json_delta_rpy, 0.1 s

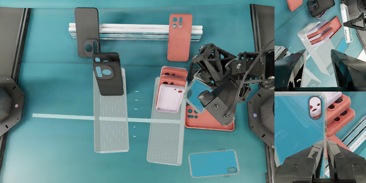R 56 -169 207, 19 44 -88, 52 71 47, 2. L 174 77 377, 0 -70 -71, -51 -61 61, 33. Camera -158 -31 790, 28 3 -96, 4 -100 -2

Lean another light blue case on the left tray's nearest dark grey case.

{"right": {"position": {"x": 5.0, "y": 4.6, "z": 4.3}, "rotation": {"roll": 1.8, "pitch": 1.3, "yaw": -3.6}, "grip": 0.00}, "left": {"position": {"x": 0.0, "y": 0.2, "z": -0.9}, "grip": 0.48}}
